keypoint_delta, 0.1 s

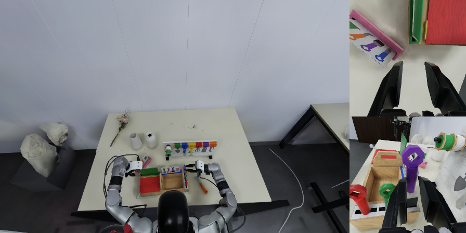R 41 929 375, -98 16 10, 8 -13 99, 14. L -282 961 363, 23 97 4, 11 1 -99, 30. Camera 1076, -2 76 65, 100 3 0

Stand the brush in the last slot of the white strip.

R499504501502502510499507483 L500500500501500495500499504
